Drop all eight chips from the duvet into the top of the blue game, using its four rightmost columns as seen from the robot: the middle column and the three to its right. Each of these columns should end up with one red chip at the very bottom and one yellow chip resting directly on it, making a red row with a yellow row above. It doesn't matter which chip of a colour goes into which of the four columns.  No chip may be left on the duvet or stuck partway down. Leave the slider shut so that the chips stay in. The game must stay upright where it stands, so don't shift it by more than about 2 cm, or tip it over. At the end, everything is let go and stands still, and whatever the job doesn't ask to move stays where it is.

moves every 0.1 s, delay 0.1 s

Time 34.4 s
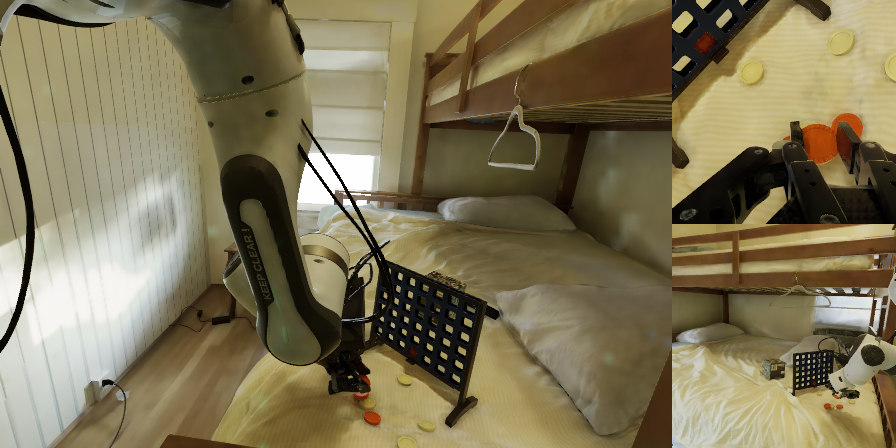C516 R520616378559578520490531406030e459470313

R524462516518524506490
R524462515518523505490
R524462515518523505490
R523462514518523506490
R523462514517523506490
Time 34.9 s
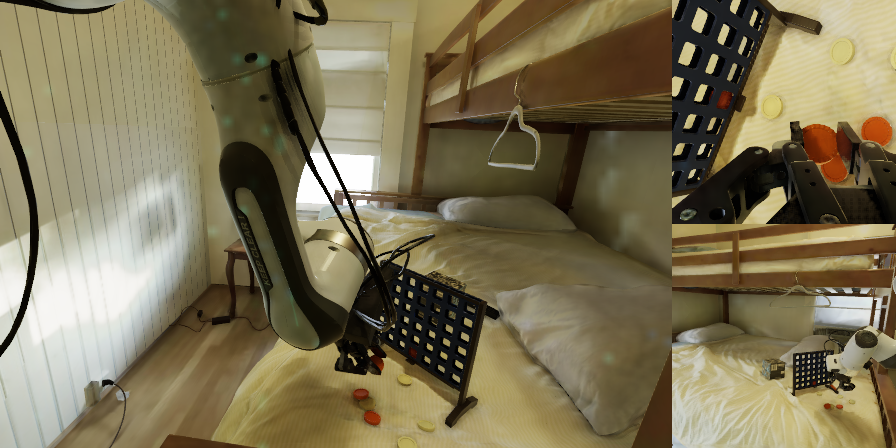C516 R526609381556580519463545419030e459468309

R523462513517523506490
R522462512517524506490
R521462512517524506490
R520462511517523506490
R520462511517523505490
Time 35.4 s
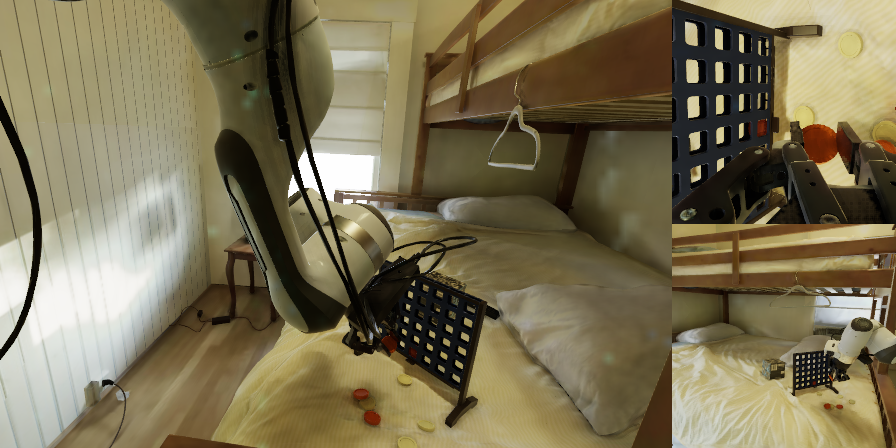C516 R532600384552583520434554447030e458467306

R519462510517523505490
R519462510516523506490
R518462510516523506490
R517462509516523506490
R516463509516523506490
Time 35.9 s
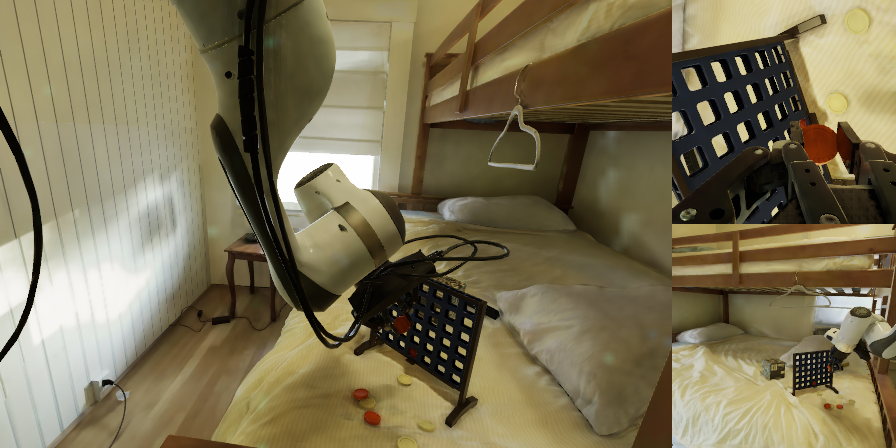C516 R538591387550584522418554480030e457465303

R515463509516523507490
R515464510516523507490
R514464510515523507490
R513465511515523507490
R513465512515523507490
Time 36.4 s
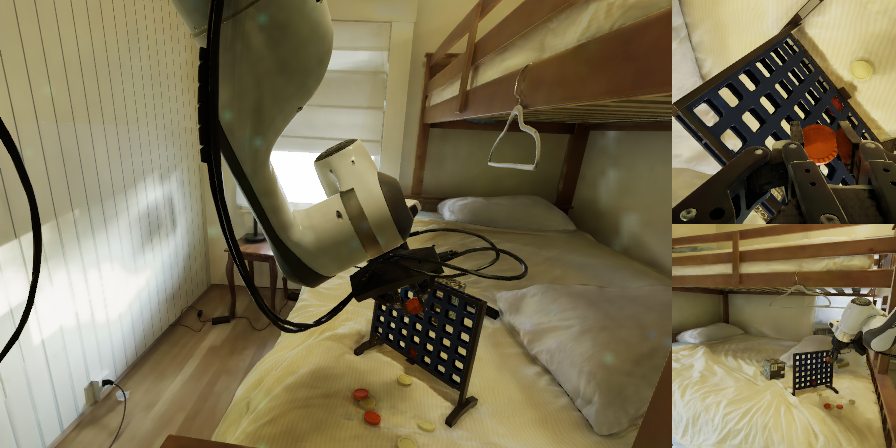C516 R543582389548584526412545515030e455464301

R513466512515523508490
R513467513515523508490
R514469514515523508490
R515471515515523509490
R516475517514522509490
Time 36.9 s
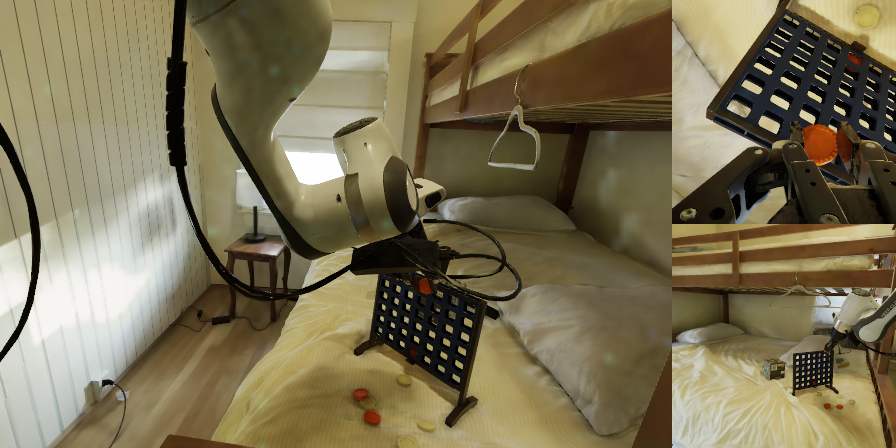C516 R549574393547583530418530548030e455464300

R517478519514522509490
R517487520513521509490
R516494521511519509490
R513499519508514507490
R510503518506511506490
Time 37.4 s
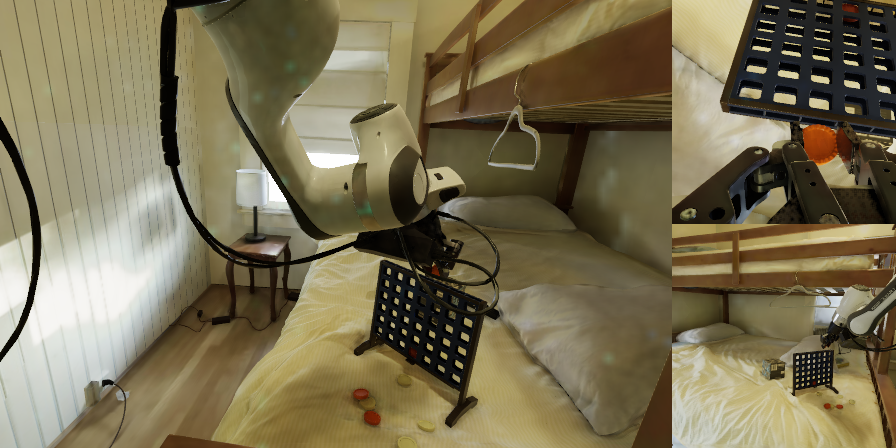C516 R554568397548582533430512570030e456465301

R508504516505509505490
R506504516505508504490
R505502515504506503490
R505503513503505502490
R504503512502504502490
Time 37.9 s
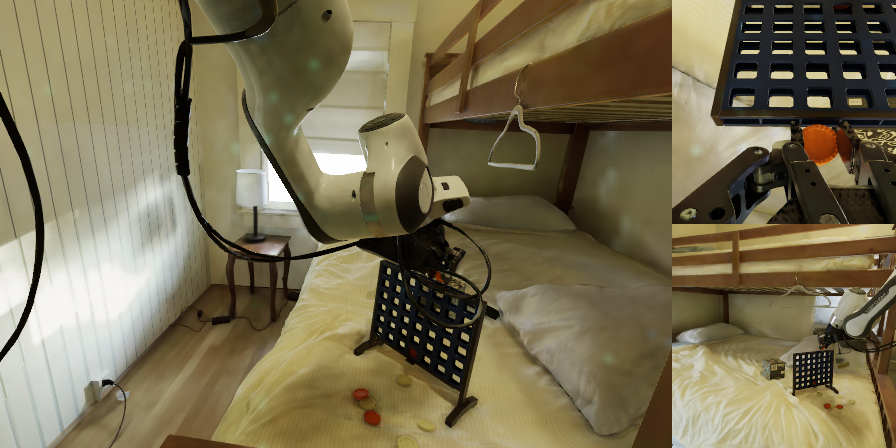C516 R557571400547582533439503579030e459467305

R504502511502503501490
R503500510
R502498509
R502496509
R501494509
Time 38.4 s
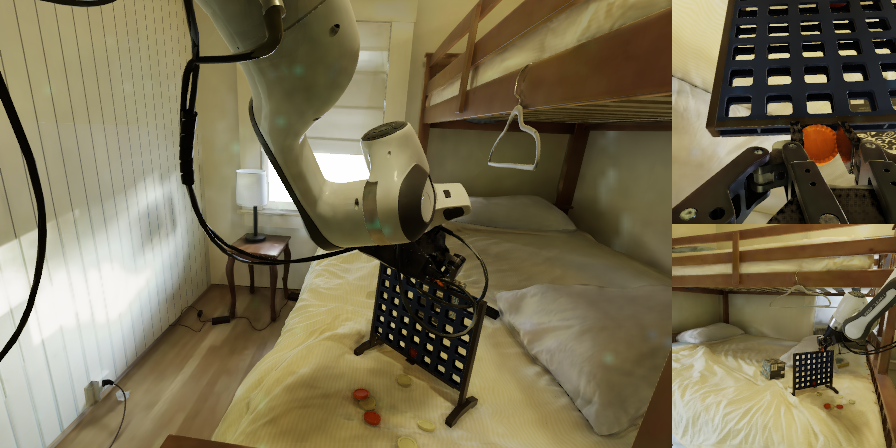C516 R558574401547582534441500581030e461468306

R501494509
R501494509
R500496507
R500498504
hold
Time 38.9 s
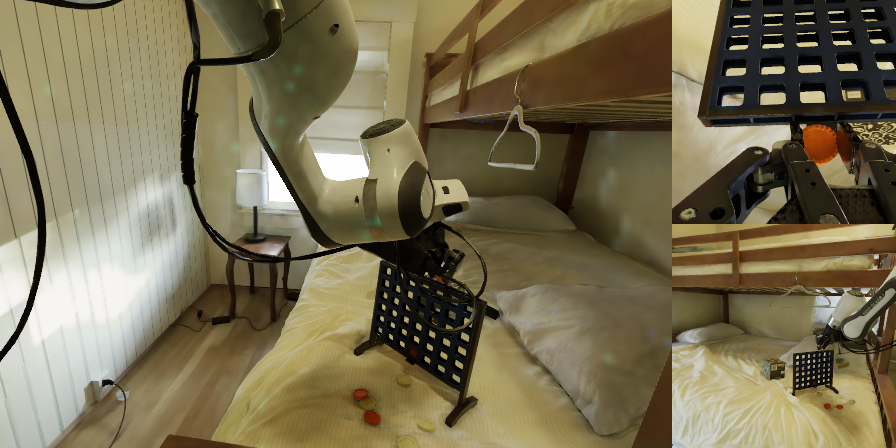C516 R558572403547581535441500581030e460468307

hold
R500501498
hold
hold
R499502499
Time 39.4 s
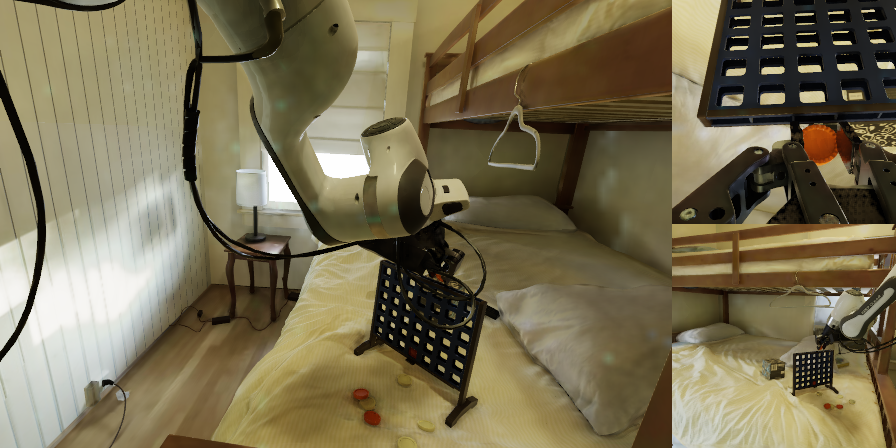C516 R559572403547582534442500581030e460468307

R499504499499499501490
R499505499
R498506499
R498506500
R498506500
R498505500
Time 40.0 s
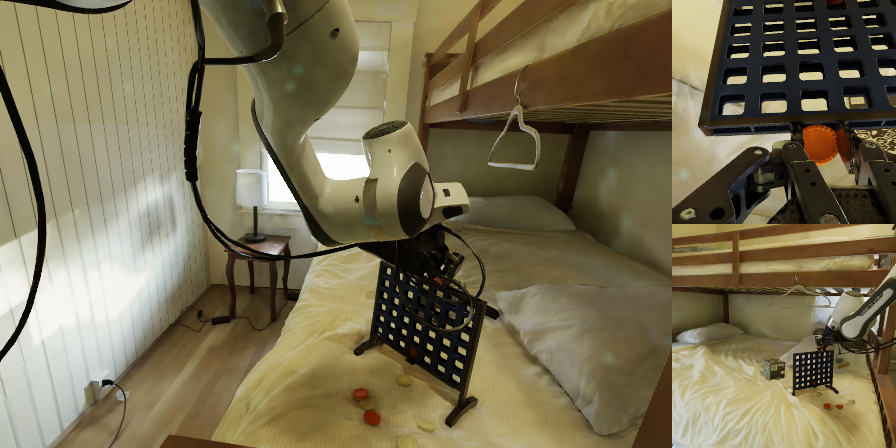C516 R558574402546582533442500582030e461469308

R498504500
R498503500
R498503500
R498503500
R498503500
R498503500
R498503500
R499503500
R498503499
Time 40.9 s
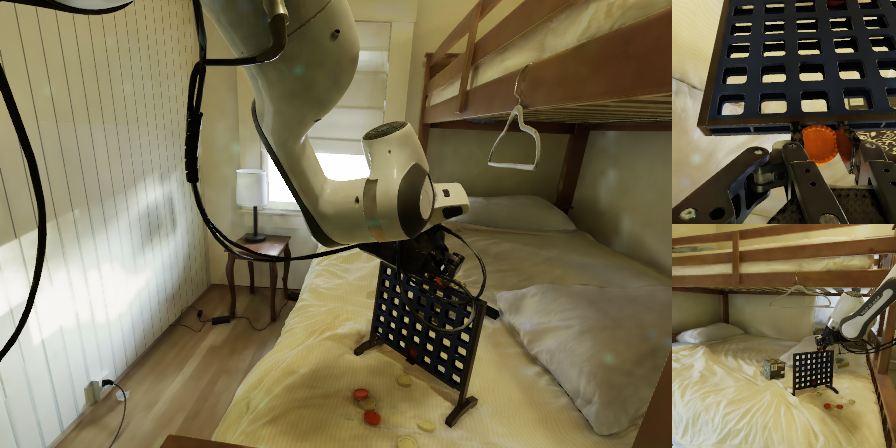C516 R558574403546582533441501581030e461469308

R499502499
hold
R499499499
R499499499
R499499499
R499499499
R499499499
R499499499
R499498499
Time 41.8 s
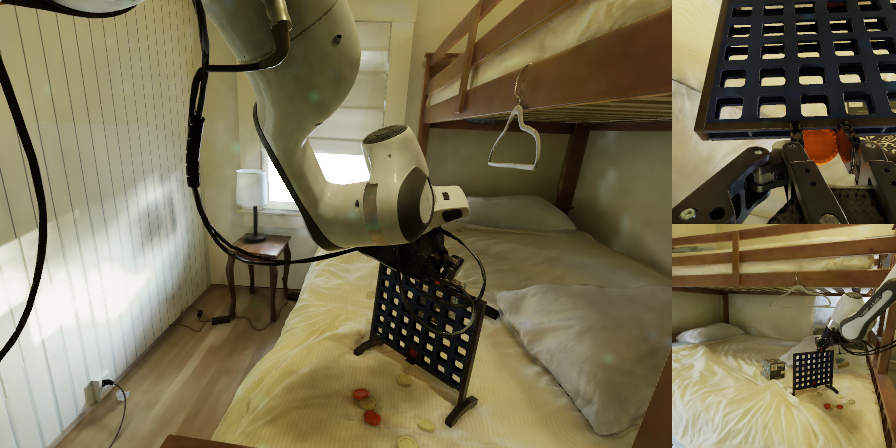C516 R558575403546582533441500581030e461469308

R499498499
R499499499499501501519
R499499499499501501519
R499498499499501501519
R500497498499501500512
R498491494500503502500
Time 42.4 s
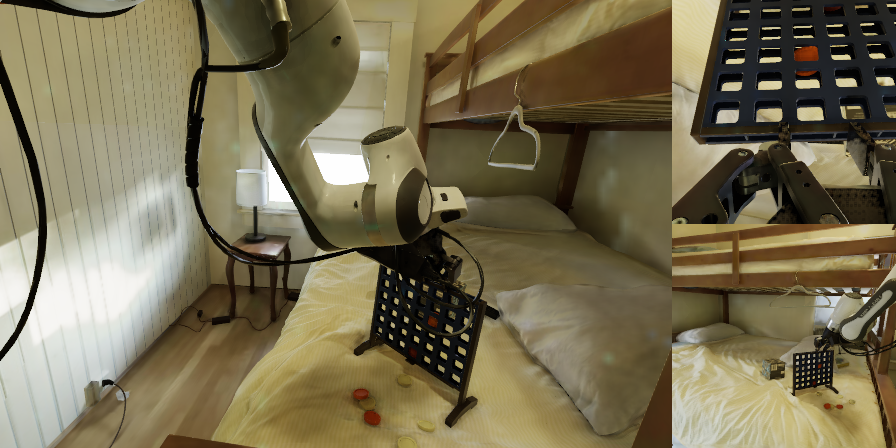C516 R557576403546582533440500580048e461469308

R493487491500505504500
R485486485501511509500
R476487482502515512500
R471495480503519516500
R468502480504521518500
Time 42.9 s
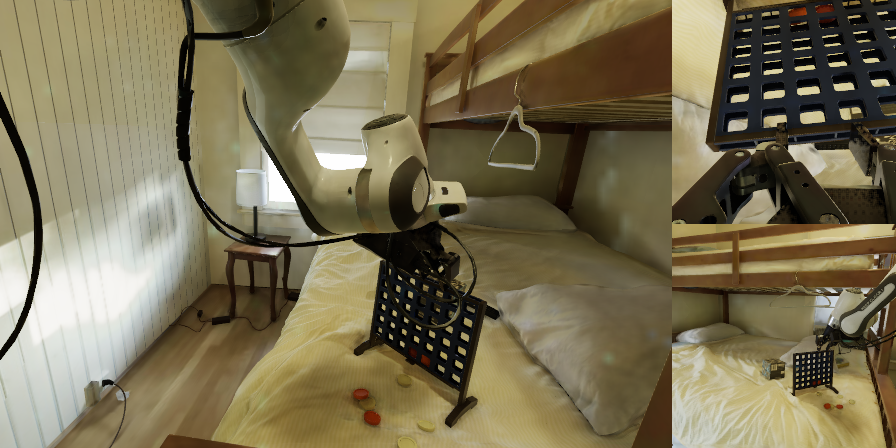C516 R554574399542586529448496586049e459467305

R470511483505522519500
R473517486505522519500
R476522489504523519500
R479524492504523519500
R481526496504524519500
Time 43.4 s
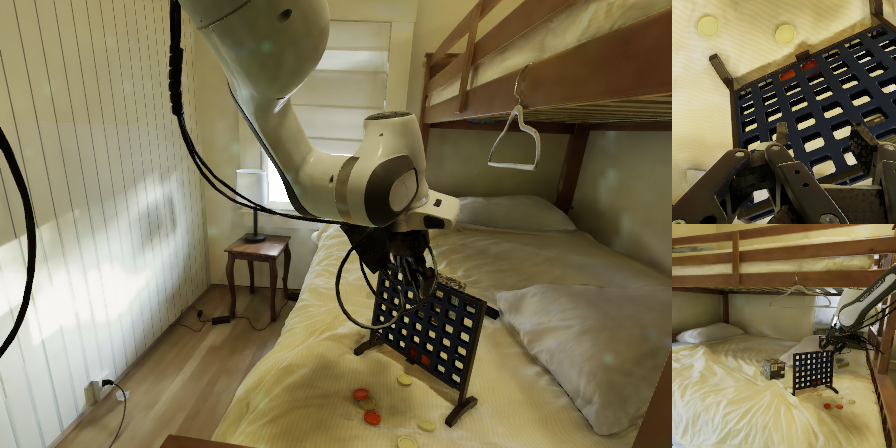C516 R543579393528593524475483595049e455465303

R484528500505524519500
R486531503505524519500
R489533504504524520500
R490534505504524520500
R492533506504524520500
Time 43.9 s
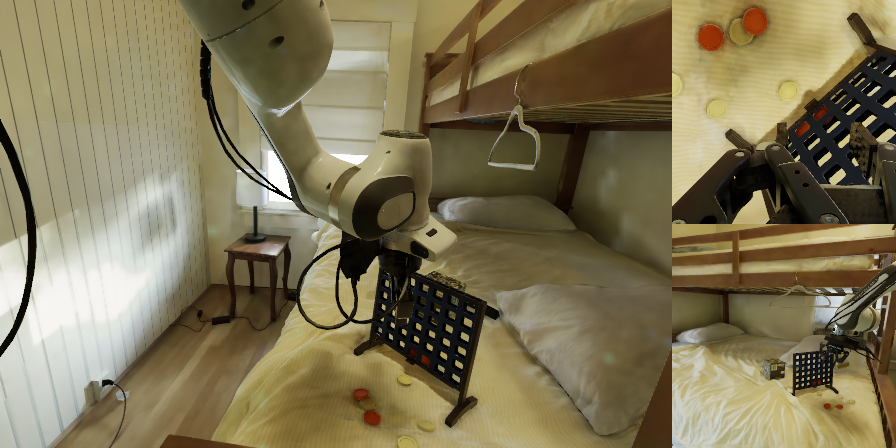C516 R535589391512597523507476597049e457466305

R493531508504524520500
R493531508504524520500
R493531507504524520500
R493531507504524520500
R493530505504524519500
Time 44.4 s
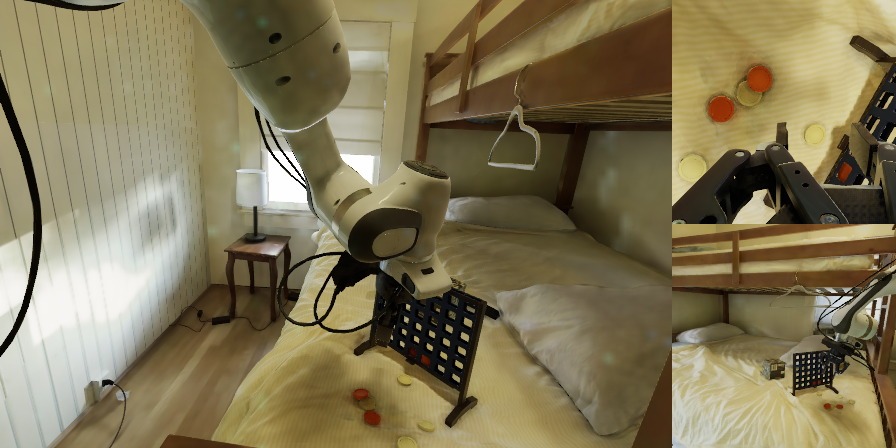C516 R529599390497597525535478591049e461469307

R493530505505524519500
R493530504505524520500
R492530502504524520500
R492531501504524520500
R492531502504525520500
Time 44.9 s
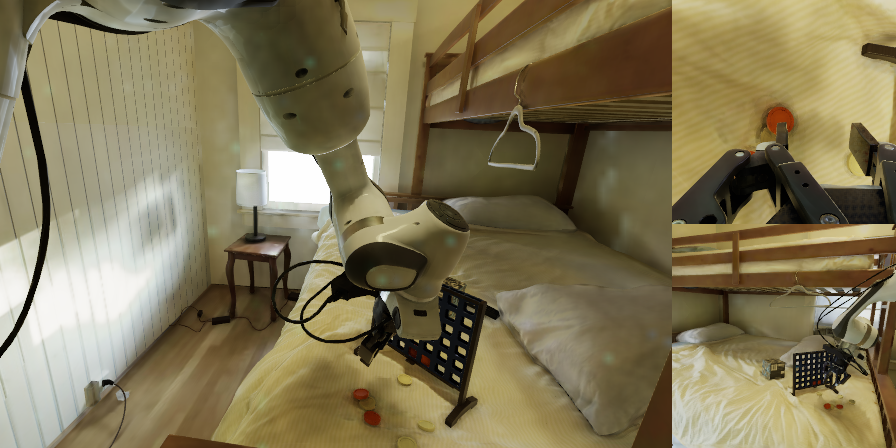C516 R523611388481592534565486575049e468473309

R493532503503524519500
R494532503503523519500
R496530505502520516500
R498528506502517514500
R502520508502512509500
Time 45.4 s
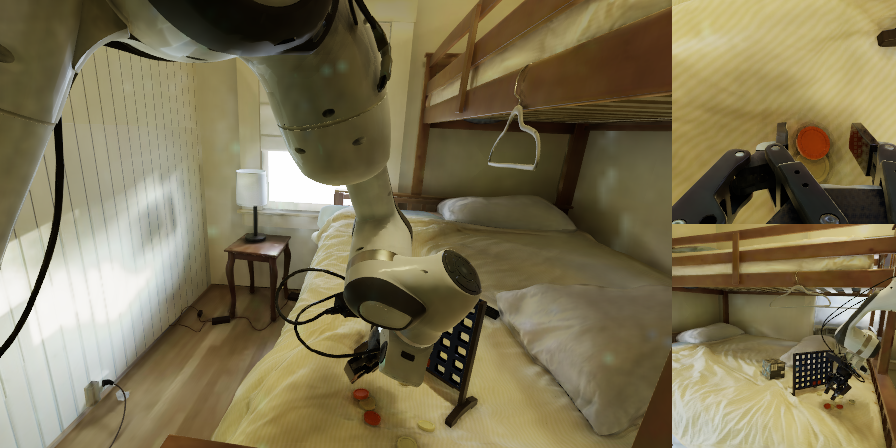C516 R518621387471585543583500556049e475477311

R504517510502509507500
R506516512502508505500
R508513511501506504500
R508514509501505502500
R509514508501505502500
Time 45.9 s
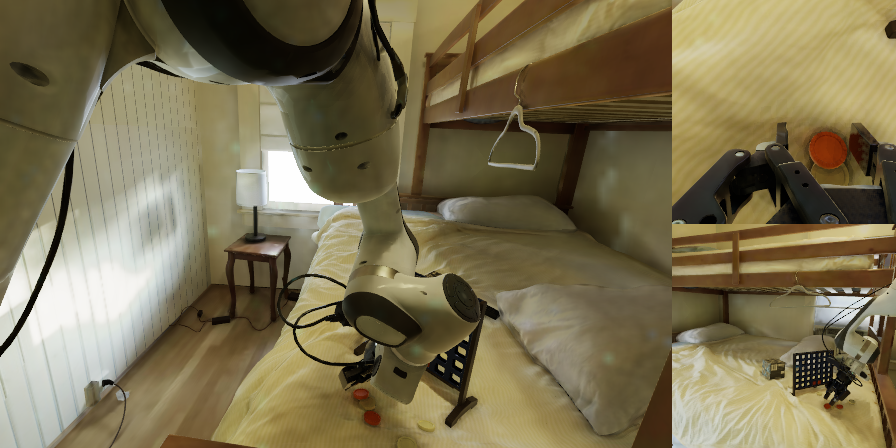C516 R516626387468583546586505550049e478480312

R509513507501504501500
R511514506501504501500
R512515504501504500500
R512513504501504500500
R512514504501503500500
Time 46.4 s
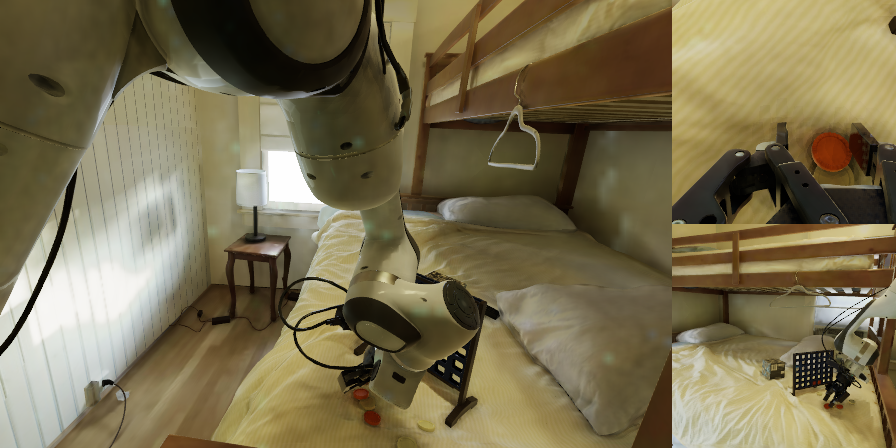C516 R515628388467582546587507549049e480482312

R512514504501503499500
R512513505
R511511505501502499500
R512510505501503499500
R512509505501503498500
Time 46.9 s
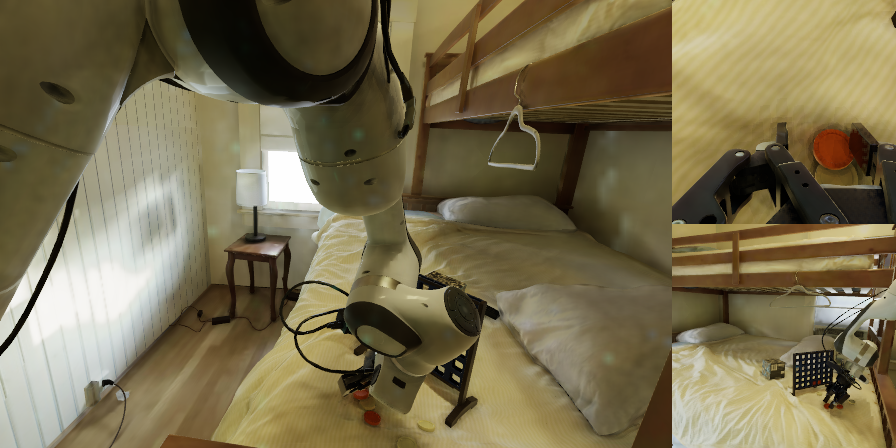C516 R515630387467582547587508549049e481483313

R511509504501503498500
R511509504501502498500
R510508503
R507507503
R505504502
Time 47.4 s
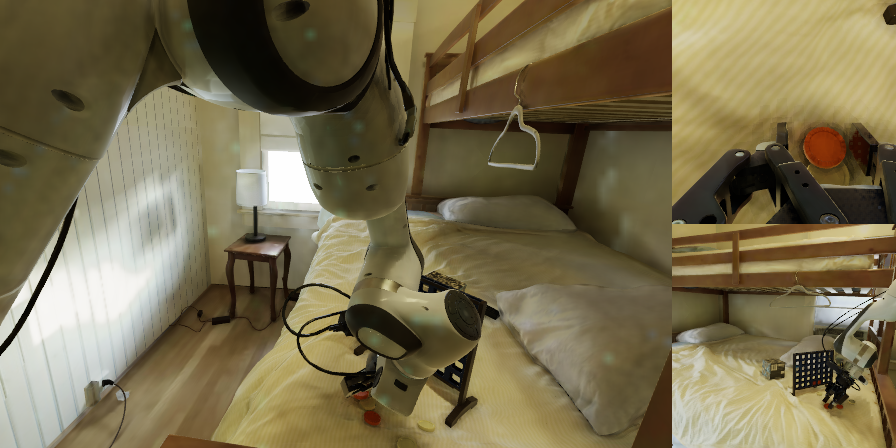C516 R517631388468582548588506547049e482484313

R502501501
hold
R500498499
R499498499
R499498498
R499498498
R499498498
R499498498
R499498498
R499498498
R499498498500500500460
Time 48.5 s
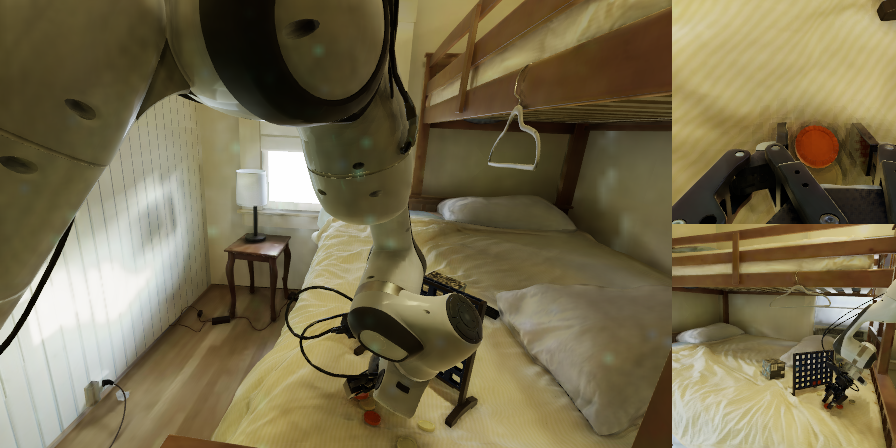C516 R518632389469582548588506547049e483486314

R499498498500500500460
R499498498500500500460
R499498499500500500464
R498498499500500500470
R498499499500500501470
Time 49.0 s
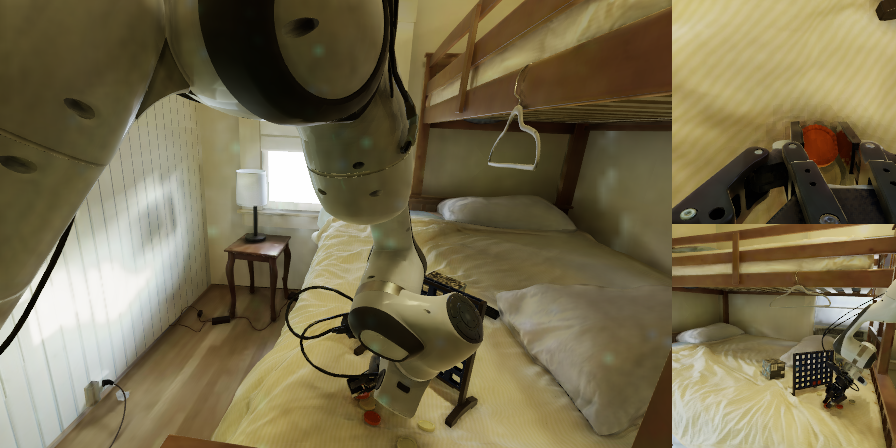C516 R519632389469582548588505547030e483485314

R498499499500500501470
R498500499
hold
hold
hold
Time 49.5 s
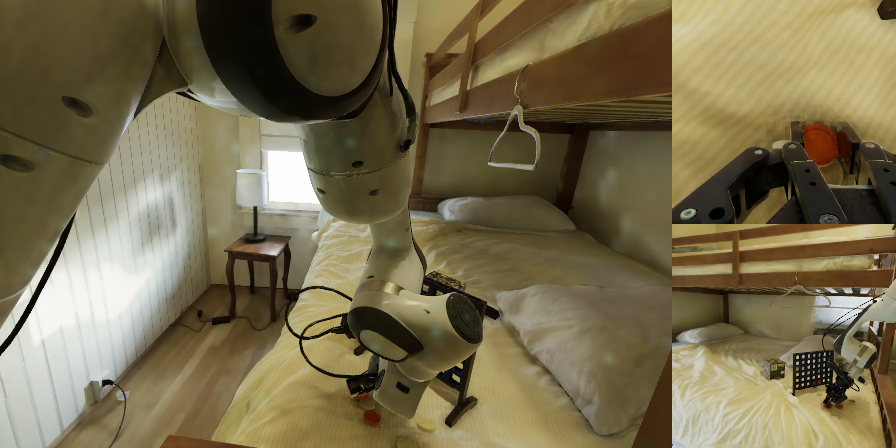C516 R518632388469582548588506547030e482485314

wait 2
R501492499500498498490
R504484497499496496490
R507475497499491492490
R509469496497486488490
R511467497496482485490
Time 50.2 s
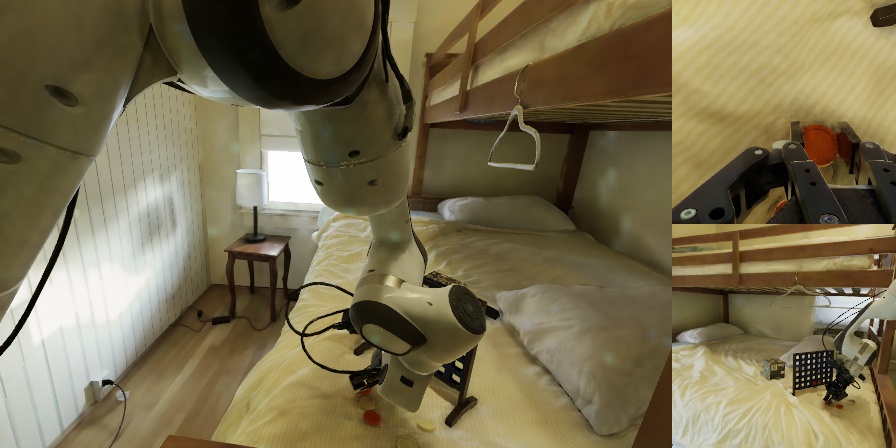C516 R520628388471583547586502550030e480483313

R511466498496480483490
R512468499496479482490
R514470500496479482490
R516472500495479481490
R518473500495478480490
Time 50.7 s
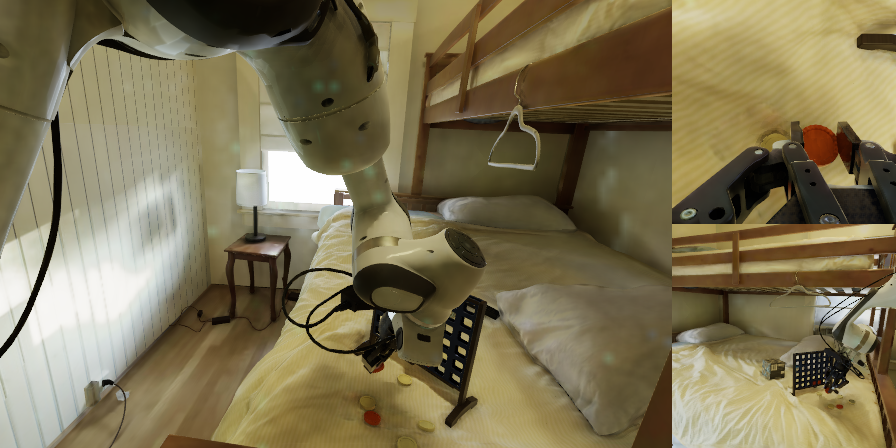C516 R525615389478590539571488569030e472476311

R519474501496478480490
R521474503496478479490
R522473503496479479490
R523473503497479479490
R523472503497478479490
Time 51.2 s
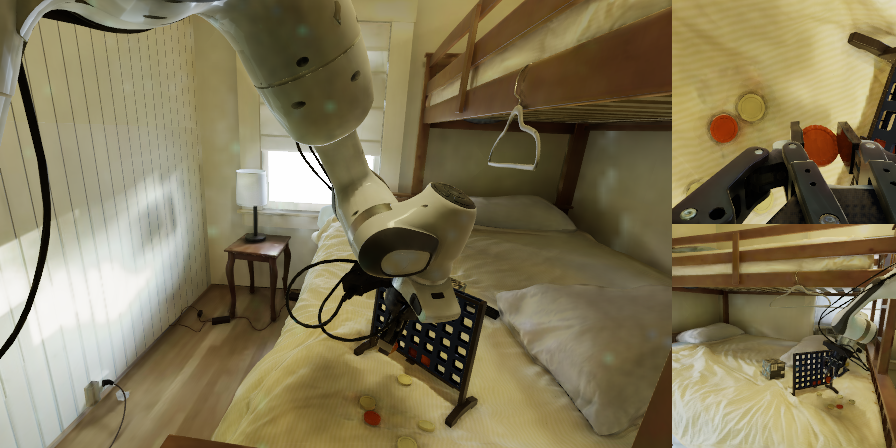C516 R531605389488594530550479584030e467472309

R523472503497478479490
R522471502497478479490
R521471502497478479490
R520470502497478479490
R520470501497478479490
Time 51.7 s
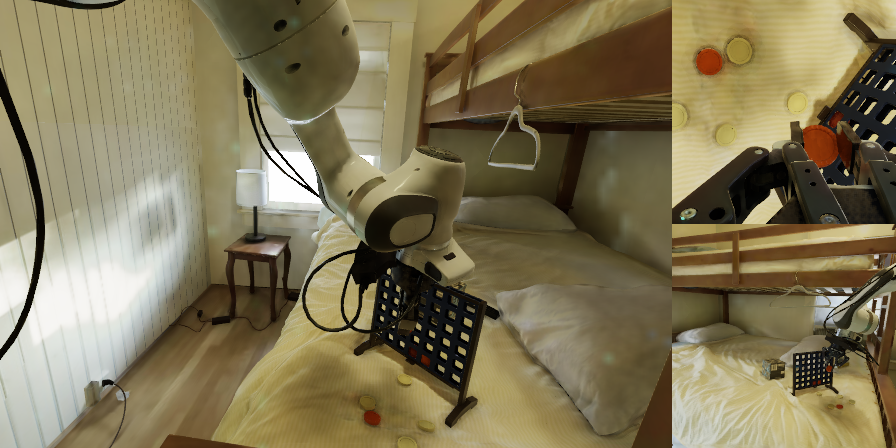C516 R539592389504597526518474595030e461468306

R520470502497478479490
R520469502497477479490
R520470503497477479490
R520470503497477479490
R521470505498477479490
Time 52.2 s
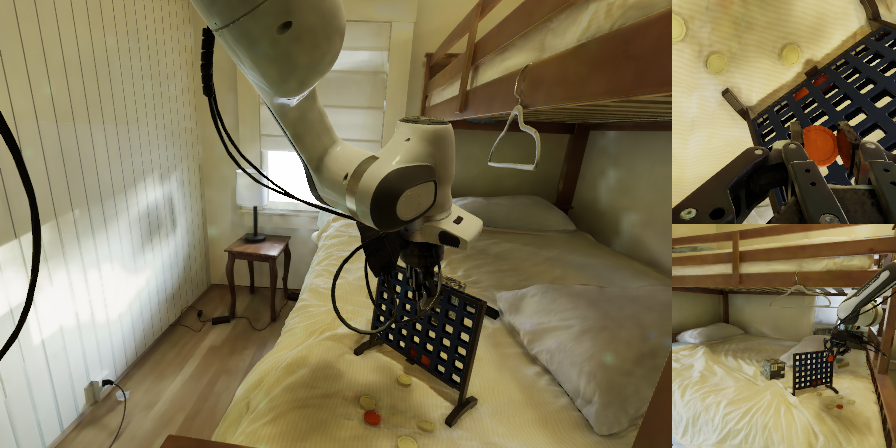C516 R546581389519595525487477597030e457465303

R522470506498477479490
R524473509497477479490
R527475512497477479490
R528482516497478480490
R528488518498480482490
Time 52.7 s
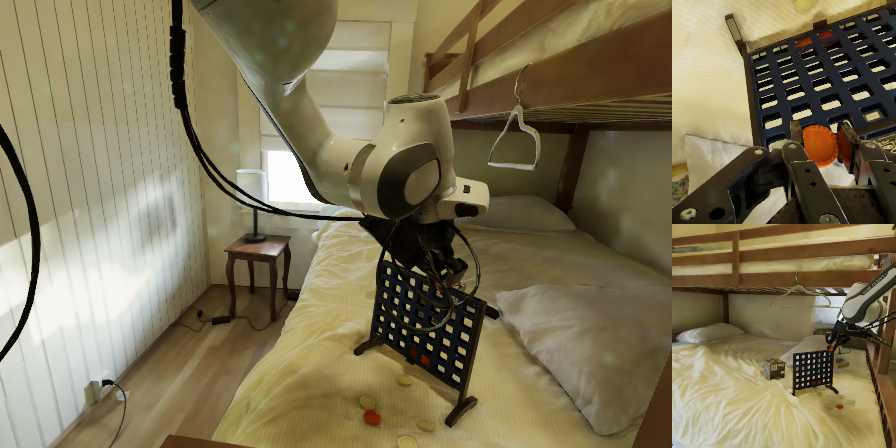C516 R554570389533590529459486590030e454464300

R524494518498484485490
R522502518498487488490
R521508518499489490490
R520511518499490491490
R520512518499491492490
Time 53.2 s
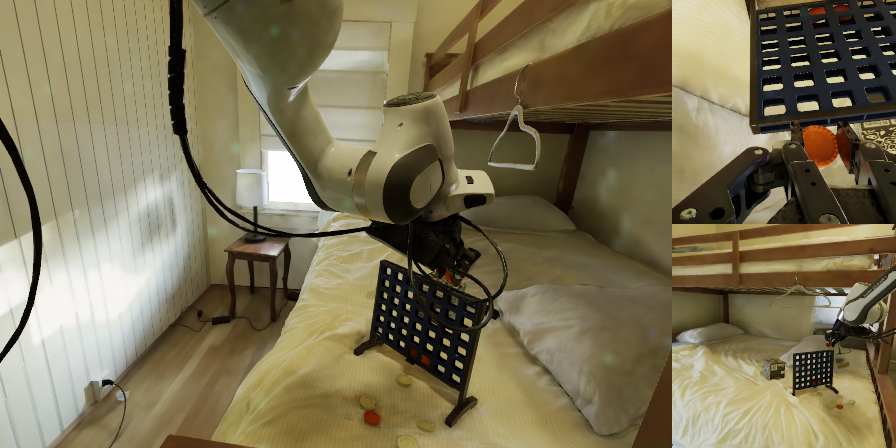C516 R559568391540586533444495583030e455464301

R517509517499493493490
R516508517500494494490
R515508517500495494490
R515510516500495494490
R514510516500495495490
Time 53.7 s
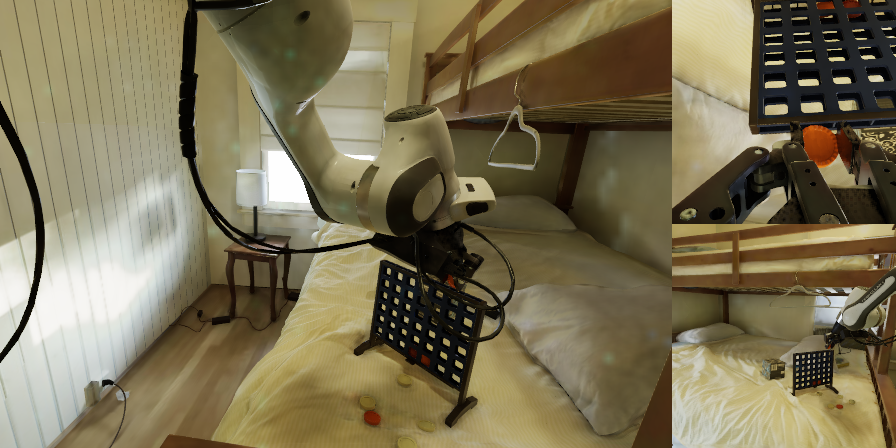C516 R561571392542584534440497580030e458466302

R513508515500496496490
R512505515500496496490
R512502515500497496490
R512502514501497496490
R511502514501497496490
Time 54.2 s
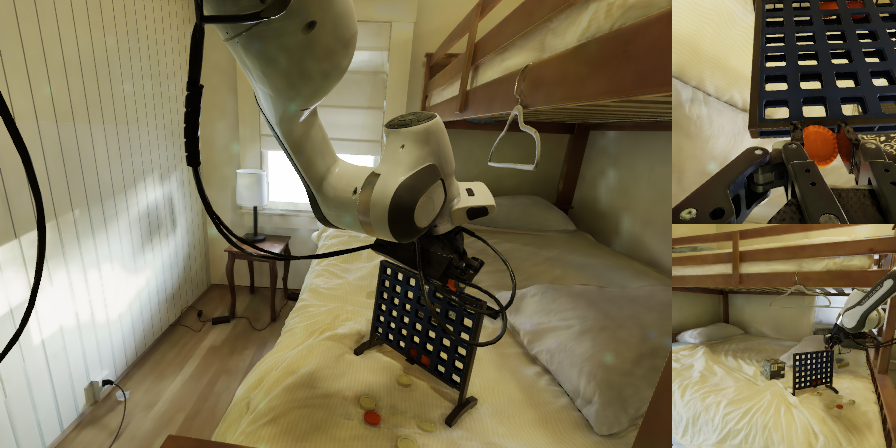C516 R561572393542584534439498580030e459466304

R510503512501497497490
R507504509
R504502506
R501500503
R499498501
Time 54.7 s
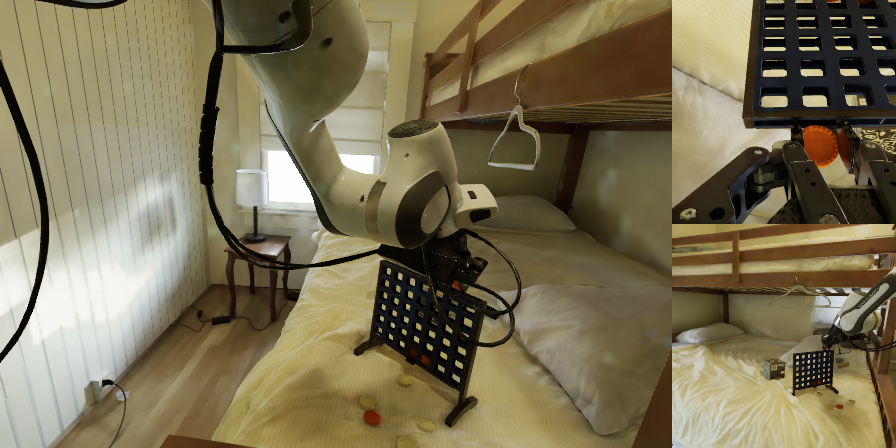C516 R564573396544583536437500578030e462468306

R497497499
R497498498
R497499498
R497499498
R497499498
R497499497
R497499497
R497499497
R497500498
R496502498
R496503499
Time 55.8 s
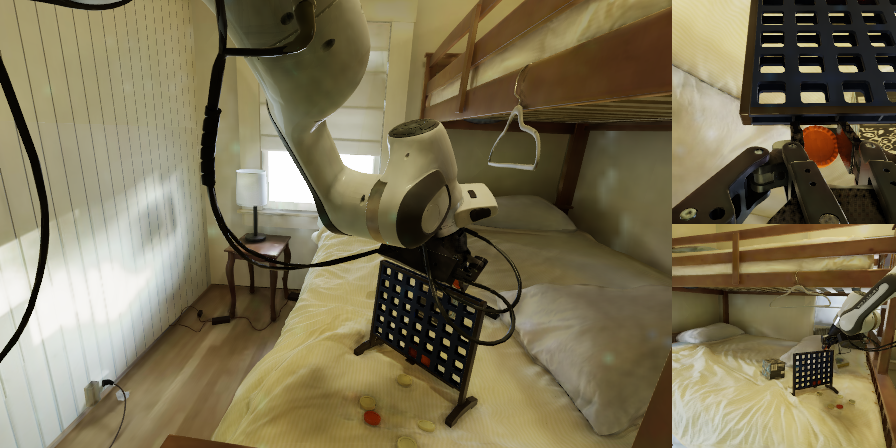C516 R565573397544582536437500578030e462468306

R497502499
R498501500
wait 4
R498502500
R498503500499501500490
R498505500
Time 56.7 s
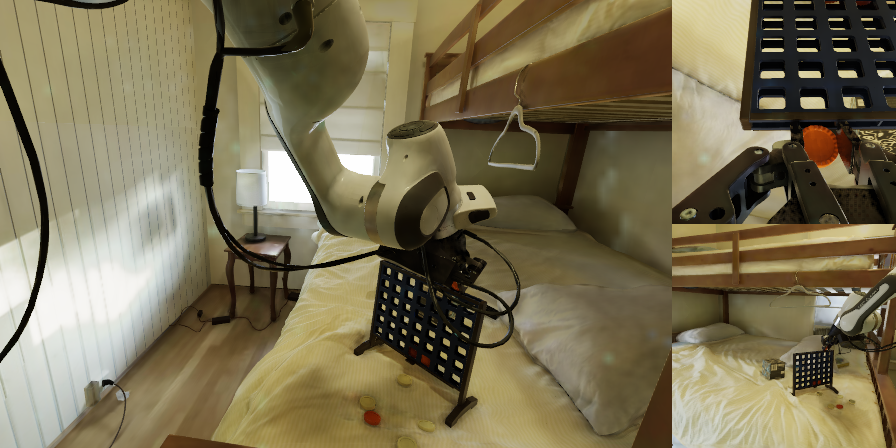C516 R564574396544582536437500577030e462468306

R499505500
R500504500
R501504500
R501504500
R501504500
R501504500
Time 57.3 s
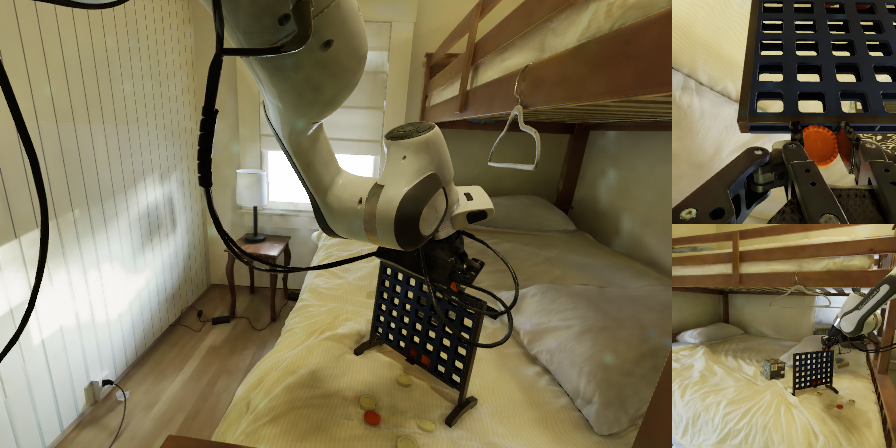C516 R563574396544583535436501577030e462468306

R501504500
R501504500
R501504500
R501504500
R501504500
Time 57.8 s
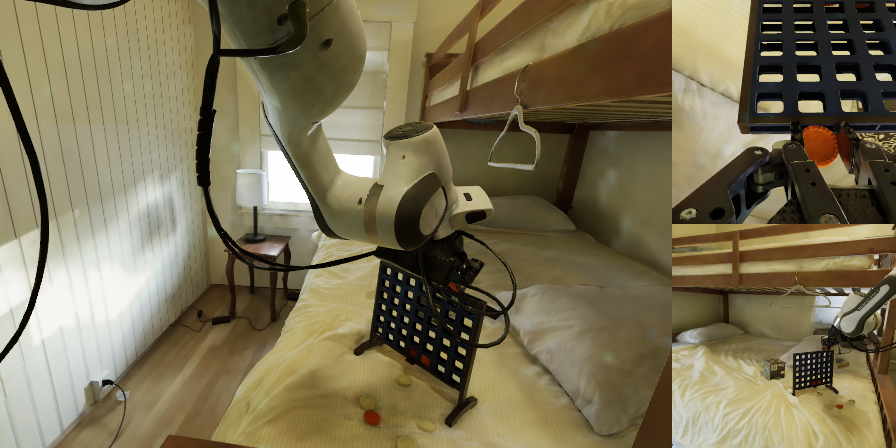C516 R563574396544583535438500578030e462468306

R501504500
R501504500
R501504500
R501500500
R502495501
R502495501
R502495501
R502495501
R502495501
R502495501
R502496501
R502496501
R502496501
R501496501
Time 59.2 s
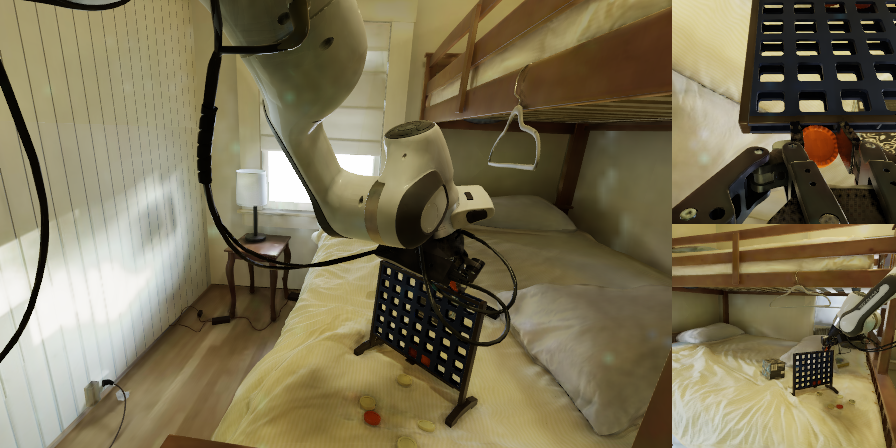C516 R564574396544583534438501578030e462468306

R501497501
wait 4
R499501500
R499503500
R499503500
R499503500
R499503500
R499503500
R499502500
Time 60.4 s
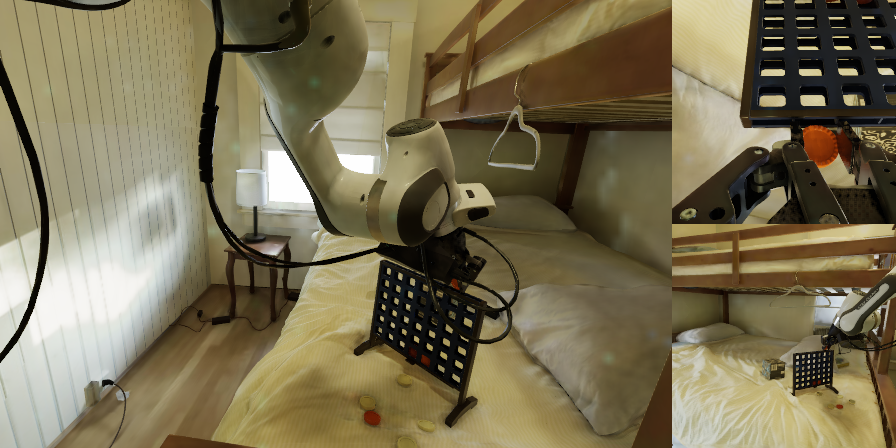C516 R564573396544583534438501578030e462468306

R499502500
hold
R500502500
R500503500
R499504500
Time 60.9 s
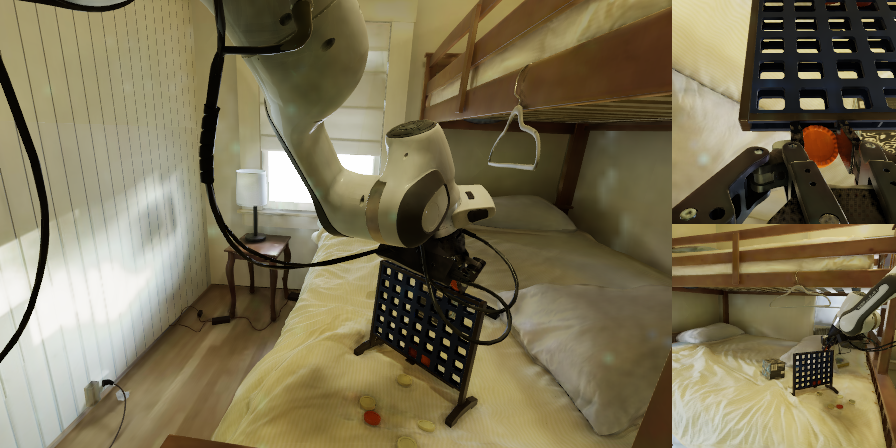C516 R564574396544583534438500578030e462468306

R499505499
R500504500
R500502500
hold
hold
